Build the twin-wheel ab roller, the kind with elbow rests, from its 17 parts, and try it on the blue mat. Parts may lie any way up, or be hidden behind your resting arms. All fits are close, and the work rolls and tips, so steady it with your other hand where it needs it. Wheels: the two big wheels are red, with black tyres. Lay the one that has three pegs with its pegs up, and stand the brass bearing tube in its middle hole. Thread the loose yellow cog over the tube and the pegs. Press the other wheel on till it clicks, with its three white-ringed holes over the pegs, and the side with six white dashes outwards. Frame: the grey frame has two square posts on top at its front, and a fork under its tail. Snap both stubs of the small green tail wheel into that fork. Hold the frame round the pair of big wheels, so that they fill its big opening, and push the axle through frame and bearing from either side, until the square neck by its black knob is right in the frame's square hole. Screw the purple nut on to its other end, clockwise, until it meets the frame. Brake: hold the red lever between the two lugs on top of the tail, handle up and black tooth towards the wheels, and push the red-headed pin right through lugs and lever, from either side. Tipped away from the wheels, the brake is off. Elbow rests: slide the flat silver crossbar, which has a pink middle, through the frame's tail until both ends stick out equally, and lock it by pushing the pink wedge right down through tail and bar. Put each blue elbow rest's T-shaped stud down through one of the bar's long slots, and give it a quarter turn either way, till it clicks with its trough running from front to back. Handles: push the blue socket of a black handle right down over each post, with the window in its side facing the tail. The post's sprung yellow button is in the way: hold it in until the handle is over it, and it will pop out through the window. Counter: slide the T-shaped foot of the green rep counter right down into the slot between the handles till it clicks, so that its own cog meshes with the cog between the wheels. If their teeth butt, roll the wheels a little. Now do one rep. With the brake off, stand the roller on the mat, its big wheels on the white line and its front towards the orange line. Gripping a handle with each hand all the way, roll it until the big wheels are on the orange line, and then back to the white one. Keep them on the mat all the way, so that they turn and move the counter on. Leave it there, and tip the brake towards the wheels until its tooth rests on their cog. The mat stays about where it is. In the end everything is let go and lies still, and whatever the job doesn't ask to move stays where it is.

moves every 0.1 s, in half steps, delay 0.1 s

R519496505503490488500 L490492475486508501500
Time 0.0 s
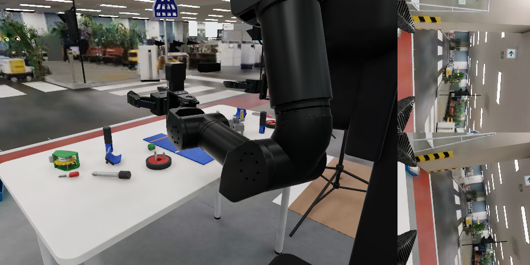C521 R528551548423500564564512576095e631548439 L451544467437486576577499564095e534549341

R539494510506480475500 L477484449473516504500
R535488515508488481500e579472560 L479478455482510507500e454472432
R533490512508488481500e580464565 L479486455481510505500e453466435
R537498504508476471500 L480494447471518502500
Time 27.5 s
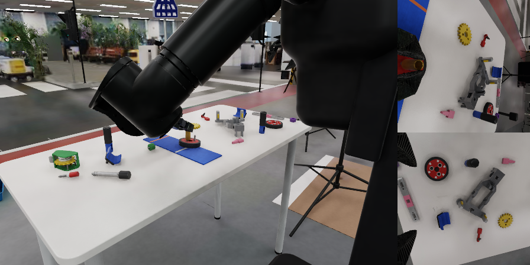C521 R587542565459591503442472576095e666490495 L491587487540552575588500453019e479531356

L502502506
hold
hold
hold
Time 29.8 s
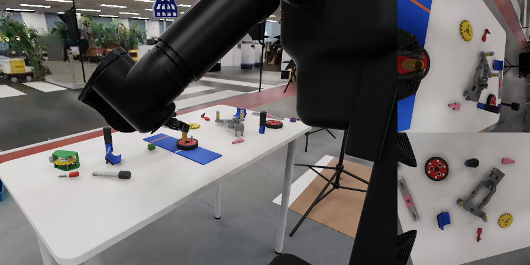C521 R587542565459591503442472576095e666490495 L487585481546552572585499447019e476527354

L492496486
L501482502
L502474506
L498470507
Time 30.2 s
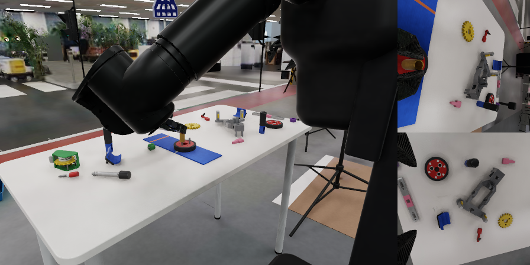C521 R587542565459591503442472576095e666490495 L486584478546551572585498447019e476527350

L503480510
L506490513
L507496515
L508498514
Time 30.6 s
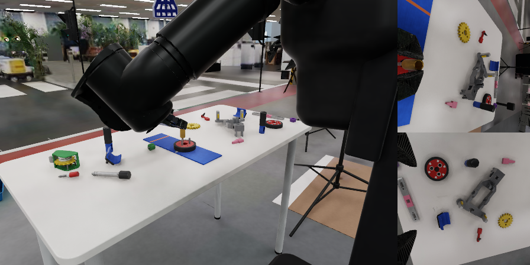C521 R587542565459591503442472576095e666490495 L486581479546551573585498447019e475526351

L508500514
L506502511
L502500506
hold
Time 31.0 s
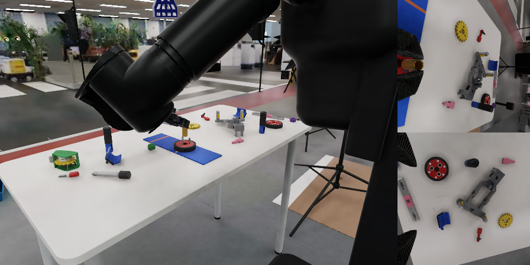C521 R587542565459591503442472576095e666490495 L488581482546551573585498447019e476527353

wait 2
L498506504498500501490
L498512504498502501490
L500510503
L500506500
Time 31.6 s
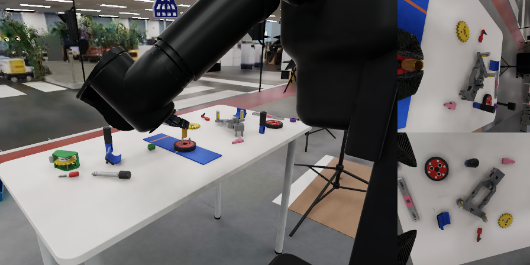C521 R587542565459591503442472576095e666490495 L487582482546551572585499447019e476527354

L500514500
L503524500
L503528498
L505524496
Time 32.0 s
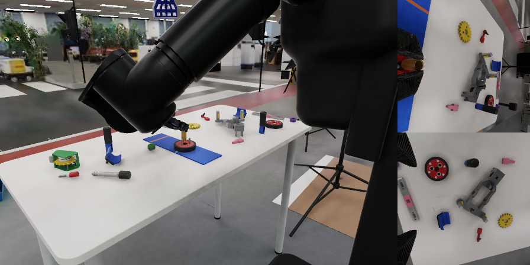C521 R587542565459591503442472576095e666490495 L487585483546551572585499447019e476528355

L503518498
L504516499
L504516499
L503516498
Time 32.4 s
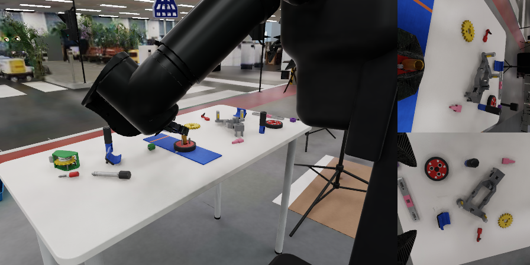C521 R587542565459591503442472576095e666490495 L487589483546551572585499447019e477529356

L503516498
L502514496
L503514495
L502514493
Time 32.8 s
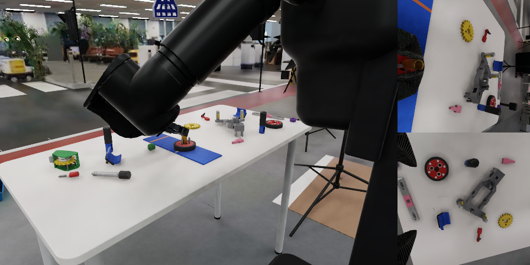C521 R587542565459591503442472576095e666490495 L487589483546550573584499446019e478530356

L502514493
L502514493
L502514493
L502514493
L502514493
L502514493
L502514493
L502514493
L502514493
L502514493
L502506493494504499490
L501498494493510498490
L500498497496508498490
L497496502
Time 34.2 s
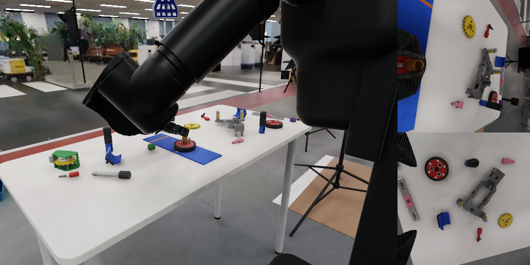C521 R587542565459591503442472576095e666490495 L487589482550552569582497443019e477529358

L500502500
L499506498
L499506498
L499504496
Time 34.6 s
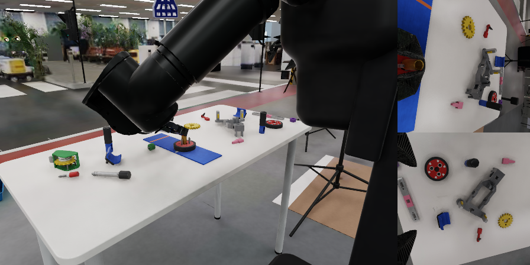C521 R587542565459591503442472576095e666490495 L487589483550551569582497443019e477529358

L502504496
L502504496
L503504498
L503504498
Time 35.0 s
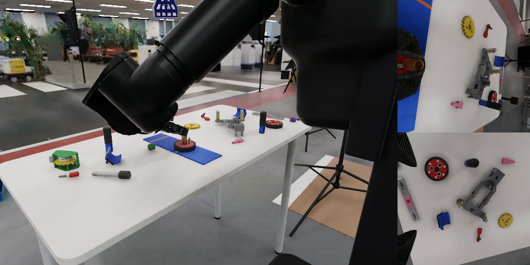C521 R587542565459591503442472576095e666490495 L487589483550552569582497443019e477529358

L502504499
L502504499
L500504500
hold
L497502500
hold
L499504498
L502506499
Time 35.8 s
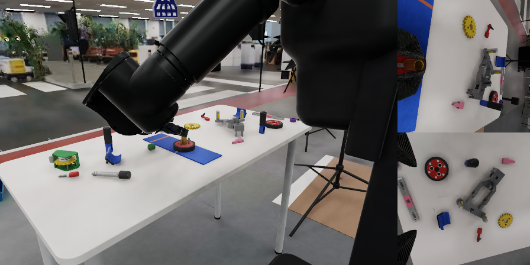C521 R587542565459591503442472576095e666490495 L487590482550552569582497443019e477529358

L502504499
hold
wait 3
L499500498503500500490
hold
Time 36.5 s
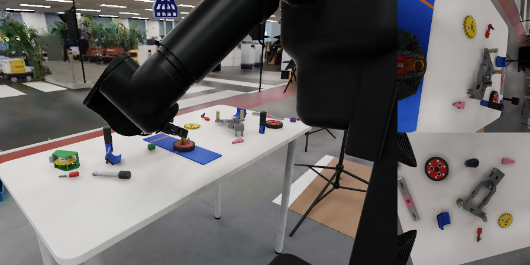C521 R587542565459591503442472576095e666490495 L487590482550552569582497443019e477529358

hold
L496500501
hold
hold
